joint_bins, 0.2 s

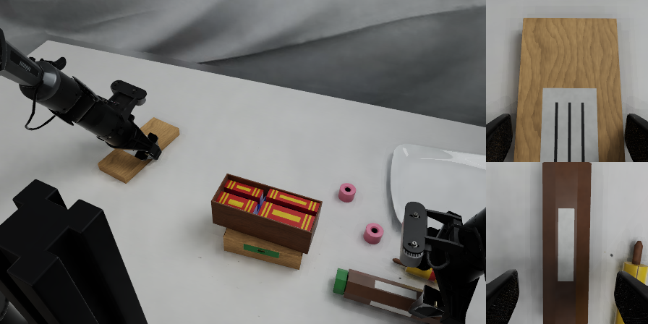R joints 1 95 -45 20 47 -102, 254 -233 70, 0 25 -97, 100 0 0, 71. L joints 16 117 -56 -57 12 76, 428 325 19, 50 -11 -86, -22 -97 0, 83. Camera -100 -86 616, 66 23 -72, 32 -95 0

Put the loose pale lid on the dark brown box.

128 128 128 128 128 128 179 128 128 127 130 129 125 205
